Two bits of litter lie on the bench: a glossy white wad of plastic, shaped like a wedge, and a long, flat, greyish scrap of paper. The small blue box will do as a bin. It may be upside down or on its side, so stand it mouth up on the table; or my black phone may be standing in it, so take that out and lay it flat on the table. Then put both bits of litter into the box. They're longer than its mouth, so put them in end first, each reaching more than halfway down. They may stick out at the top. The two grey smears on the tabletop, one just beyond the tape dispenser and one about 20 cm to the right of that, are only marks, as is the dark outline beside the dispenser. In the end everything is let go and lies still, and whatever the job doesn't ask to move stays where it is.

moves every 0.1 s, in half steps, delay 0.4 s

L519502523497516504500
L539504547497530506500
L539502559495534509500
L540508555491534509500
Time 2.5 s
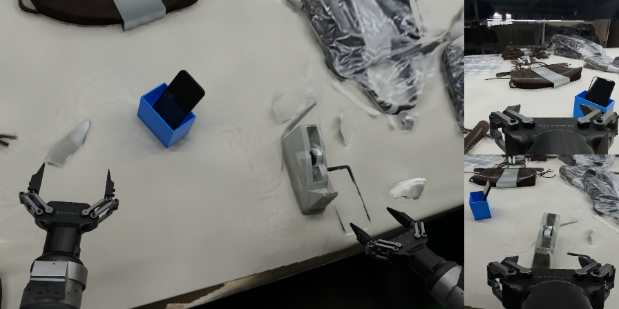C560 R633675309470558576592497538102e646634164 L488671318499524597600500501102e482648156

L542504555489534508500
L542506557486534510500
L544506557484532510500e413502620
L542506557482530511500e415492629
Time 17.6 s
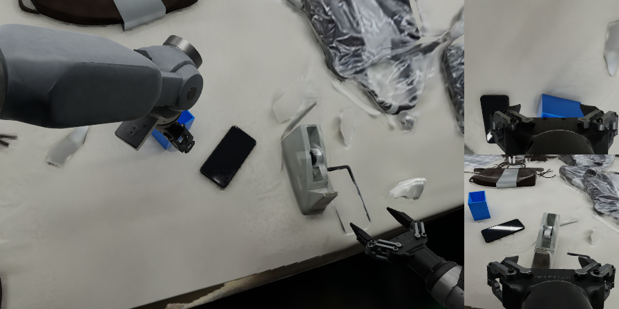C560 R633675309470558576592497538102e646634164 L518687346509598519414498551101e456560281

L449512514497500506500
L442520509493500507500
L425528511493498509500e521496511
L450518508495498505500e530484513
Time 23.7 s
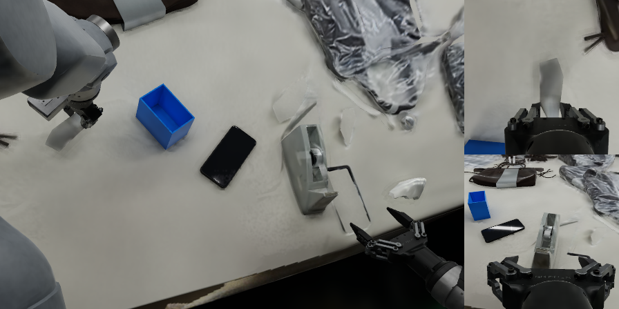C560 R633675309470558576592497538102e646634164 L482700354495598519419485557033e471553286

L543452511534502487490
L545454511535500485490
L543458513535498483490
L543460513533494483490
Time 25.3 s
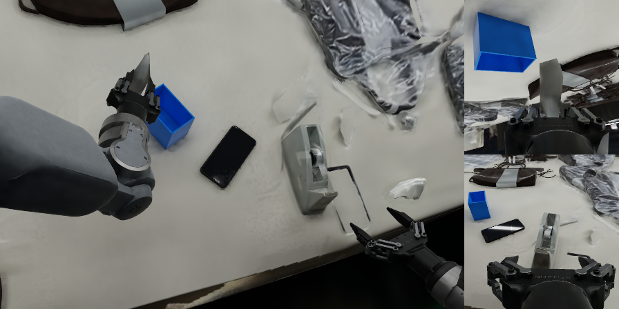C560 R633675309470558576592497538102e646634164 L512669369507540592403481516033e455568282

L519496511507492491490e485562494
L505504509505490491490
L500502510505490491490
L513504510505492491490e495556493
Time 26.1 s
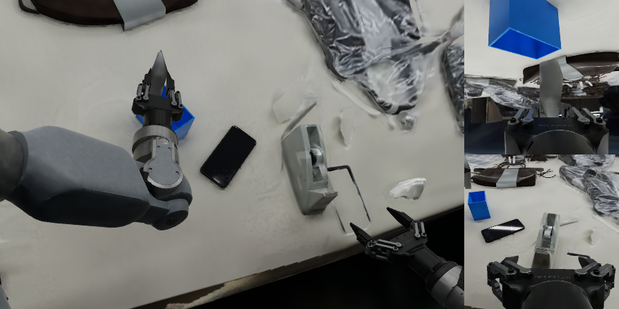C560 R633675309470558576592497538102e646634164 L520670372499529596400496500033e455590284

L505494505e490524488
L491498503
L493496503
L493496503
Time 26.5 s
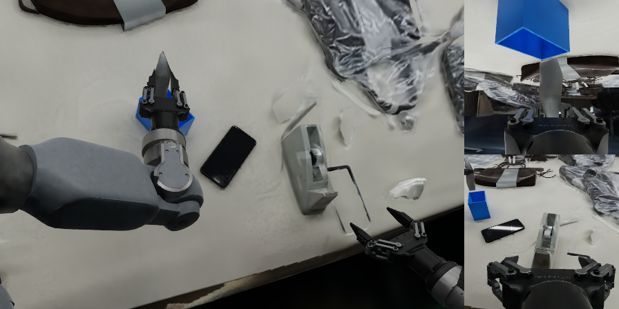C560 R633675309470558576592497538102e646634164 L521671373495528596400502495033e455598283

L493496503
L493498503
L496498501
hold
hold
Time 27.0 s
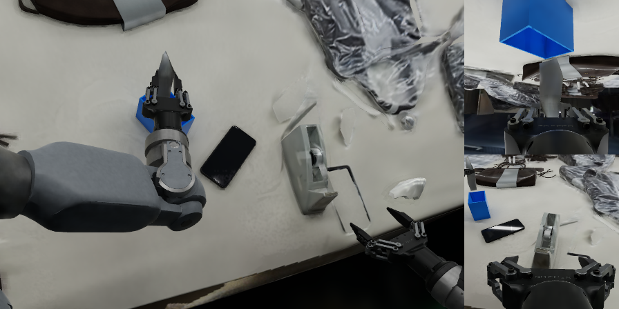C560 R633675309470558576592497538102e646634164 L521671373495528596400502494033e454600282

hold
L502528502
L502558500
L504572499e503576480
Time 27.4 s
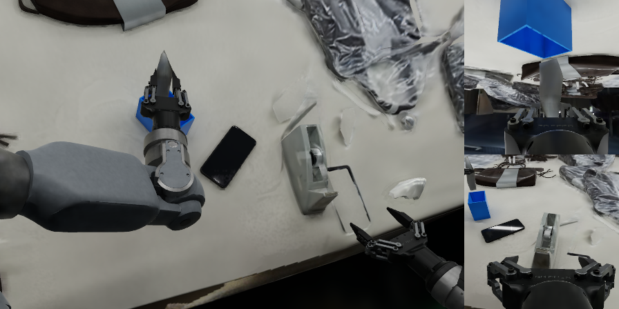C560 R633675309470558576592497538102e646634164 L520671373495528596400502494033e454602282

L507548497e492570470
L496538499
L497532504
L504536501e500548476
L510530498500504500490e496554471
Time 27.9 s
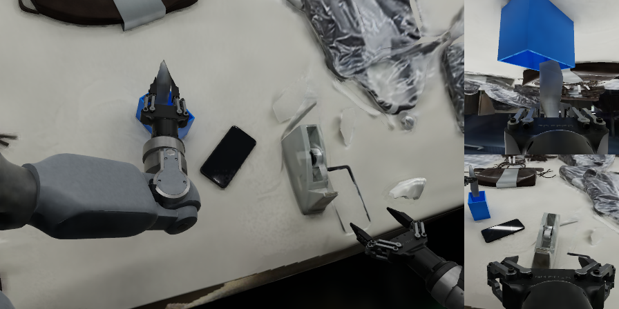C560 R633675309470558576592497538102e646634164 L521681373495528596400502494033e455610280

L499528496
L492520501
L502516500e501530482
L506518499e501538478
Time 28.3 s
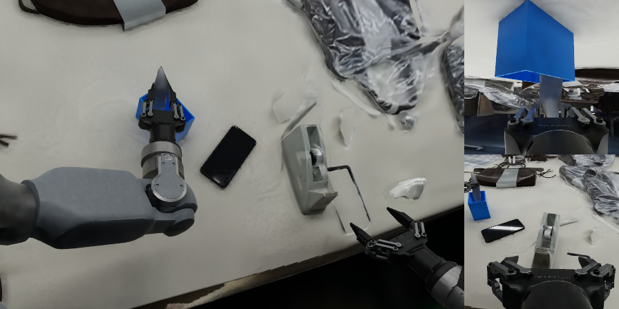C560 R633675309470558576592497538102e646634164 L521688373496528596400502495033e455618276

L500520498
L496516499
L500508500
L504504499e502514490
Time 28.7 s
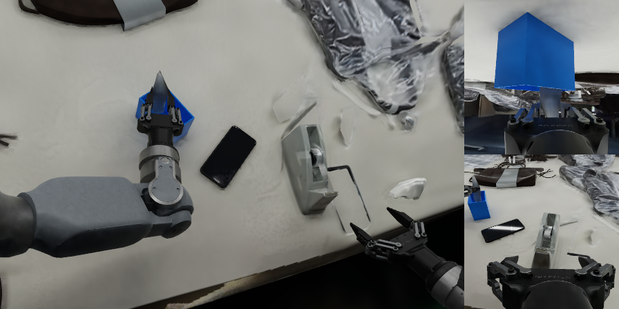C560 R633675309470558576592497538102e646634164 L521690373496527596400502495033e454623273

L506502499e501514492
L500504498
hold
hold
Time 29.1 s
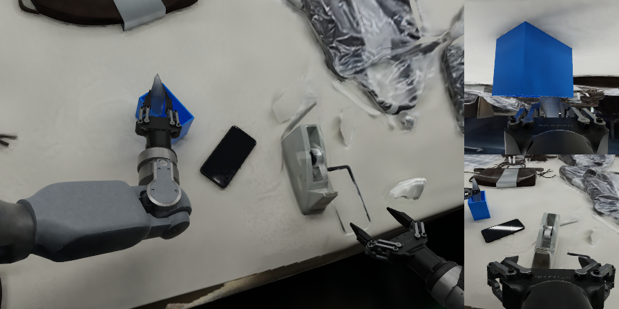C560 R633675309470558576592497538102e646634164 L521692374496527596400502495033e454626271

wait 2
R524508514503490492487 L500502498500500500514
R551518526506480485487 L500502498500500500514
R559522527504482484490 L500500500502500500512
R559522525502480484500 Le498518486
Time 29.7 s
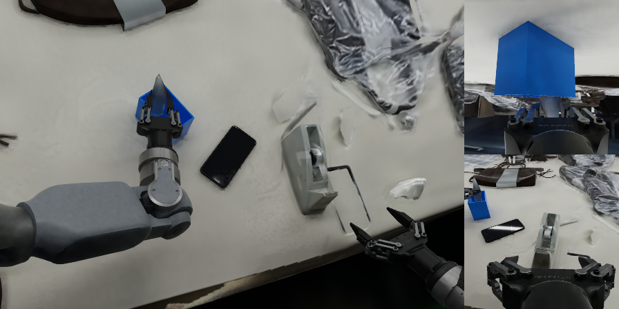C560 R633675309470558576592497538102e648634165 L521692374496527596400502495033e454626270

R562522530503476482500e579478549 Le497520481
R557520525502482484500e564480542
R547518521500484486500 L500488474
R545516521500482486500 L499480443
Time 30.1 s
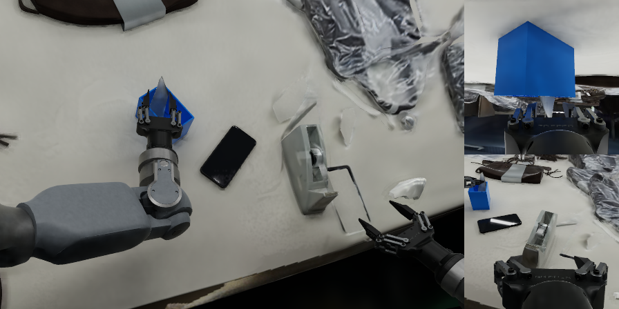C560 R641678313465558573585487551089e658633170 L521692374496527596400502495045e454627270

R551516524500480486500 L503478426e466514456
R536512516499488492500 L508488449e478520460
R536512518498488490500 L481484469
R540514518496482487500 L450468480
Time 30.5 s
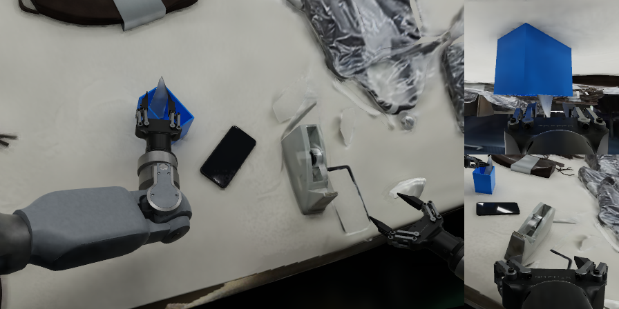C560 R651681318461561569575477562089e669629179 L519690369494526596400501494045e452629266

R549516524496478485500 L434462480
R534514515497488491500 L468474487e464492458
R532514515497488491500 L465476491e466494456
R534516515496482489500 L451474490
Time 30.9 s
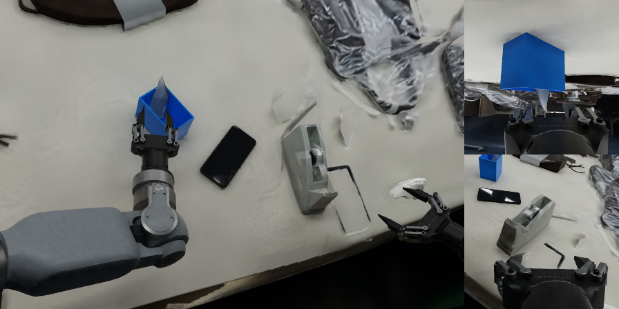C560 R659684322458566562563472572089e678626188 L513686360495527596400502494045e444627259

R545514523494480485500 L429466491
R532510515496488489500 L458474494
R530512513495488491500 L458472496
R534516513494482489500 L448470494
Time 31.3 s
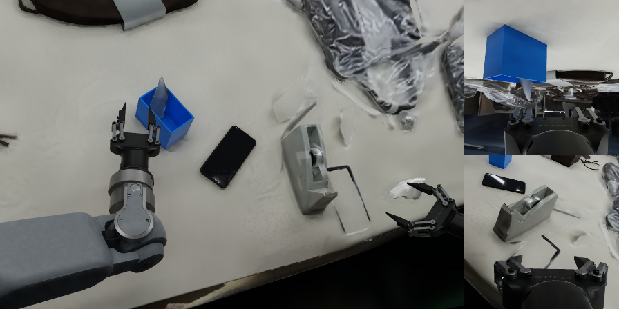C560 R665686325456569557554470578089e684622195 L505683358495527596400502495045e437623252

R545514521492480487500 L428462493e461468439
R532510515493488491500 L458472496e475484454
R532512515493488491500 L458476494
R532516513492482489500 L449474492
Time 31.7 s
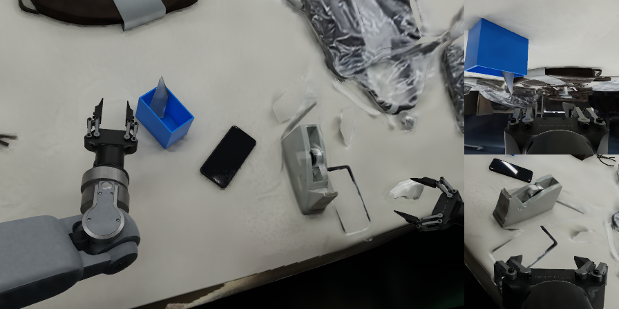C560 R672689328455575548540469586089e691617206 L492677356495527596400502495045e429616244

R543512521492482487500 L426466493
R530508513493488491500 L456472497
R540514514490484488500 L484484500
R540520518488478486500 L504492501
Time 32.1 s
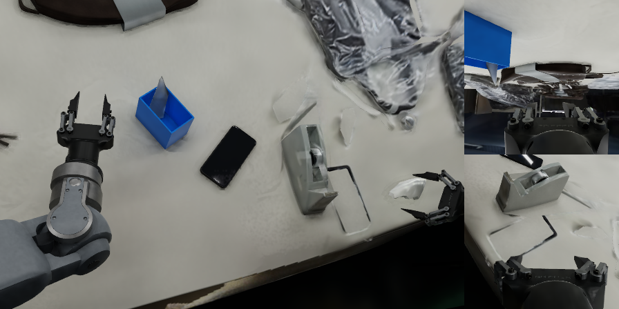C560 R679691332456581539528471591089e695609218 L481673354495528596400502495045e424610236

R552510518490484484500 L502492502
R558514517486480484500e479576557 L500494502
R558514531484476483500e463612579 L500494502
R526506538493486493500e472568564 L499494504
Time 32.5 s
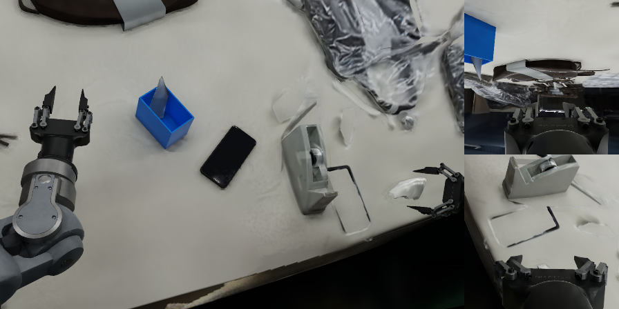C560 R685694335458586529514475596089e697605232 L478671353495527596400502494045e421607231

R524500540495488493500
R537510522488482488500 Le500508490
R526510526489484492500 Le499508492
R513504520496492497500e487492545
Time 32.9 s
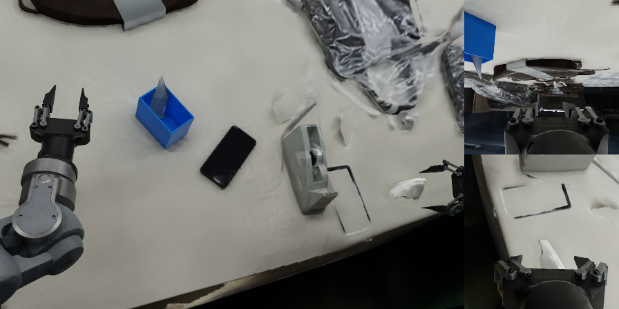C560 R693696338463591517500482598089e694610244 L478670354495527596400502495045e421607231

R519504511495494495500
R523506506491492493500
R517504511493494495500
R515504508495494495500
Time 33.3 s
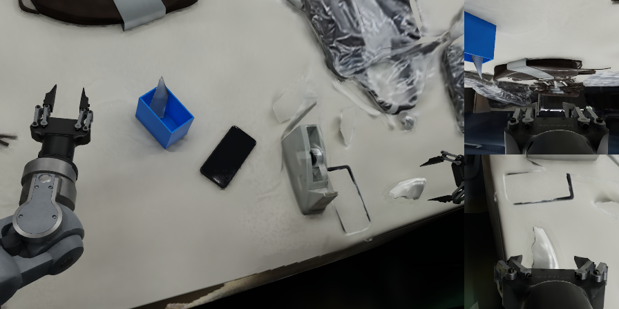C560 R699698341468595506488490599089e689614258 L478670354496527596400502495045e421608230

R516504504497494495500
R511504506497496495500
R512506504495496495500
R511504506494494497500
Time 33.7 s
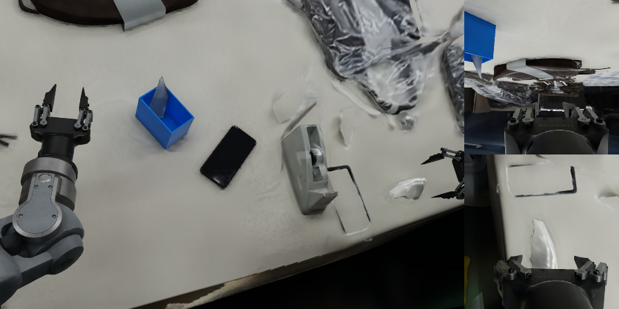C560 R703699343472596500483495598089e687612264 L478670354495527596400502495045e421608230

R508502503
R506500501
hold
hold
